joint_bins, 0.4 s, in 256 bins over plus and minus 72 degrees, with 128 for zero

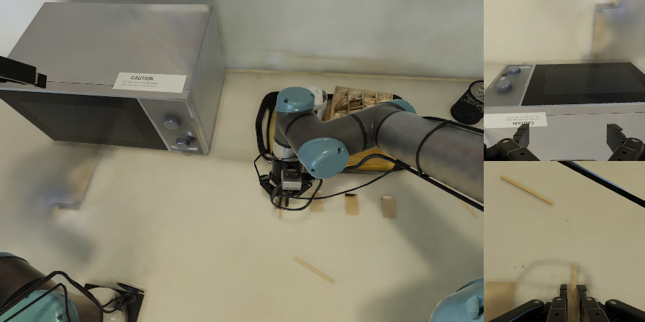R joints 118 -64 102 -110 -81 19, 363 -6 32, -35 0 -94, -13 99 4, 14. L joints 73 -126 112 -103 -81 -15, 375 466 430, 49 1 -87, 0 100 1, 88. Camera 96 4 778, 44 14 -89, 17 -98 -8

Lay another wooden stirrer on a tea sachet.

125 98 177 78 132 75 41 128 128 128 128 128 128 255
